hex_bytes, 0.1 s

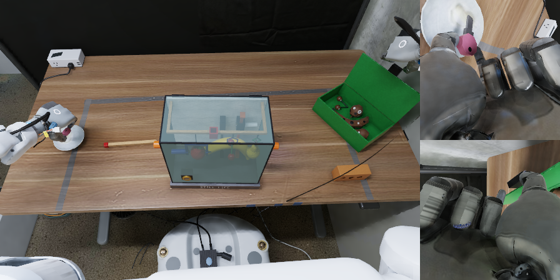R 602 601 637, 64 64 42, 55 -1 -83, 34, tips -63 -143 230, -61 -186 230, -28 -145 132, -7 -147 129, 13 -153 122. L -508 793 503, -49 86 16, 17 -9 98, 28, tips -67 148 218, -68 188 219, -33 152 123, -12 153 120, 8 160 113. Camera 868, 0 86 51, 100 0 0

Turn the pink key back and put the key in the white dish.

8008008008008008009EF8008008008008008008008008008008008008008008007D5806842800800800FFF800800800800800800800800800800800800800800800
